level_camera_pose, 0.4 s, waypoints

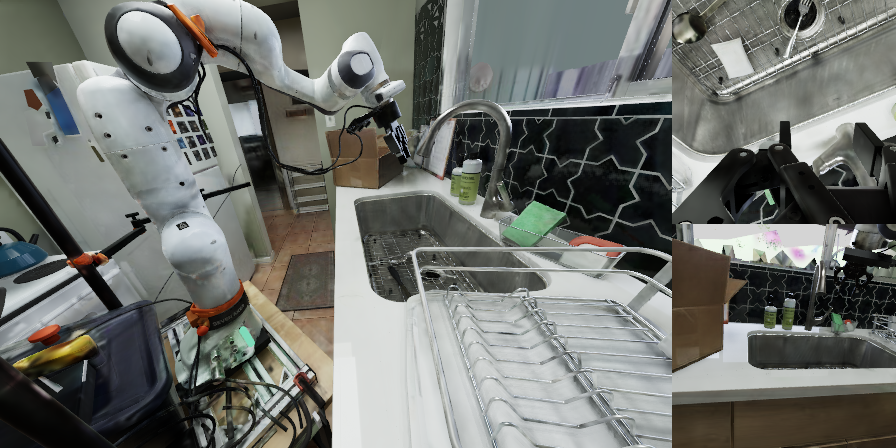R 202 134 701, 37 92 -9, 46 -10 88, 50. Camera 627, -5 43 90, 99 13 0
R550534425537592491546490588050

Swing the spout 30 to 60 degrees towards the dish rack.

R565511438555583491519498598050
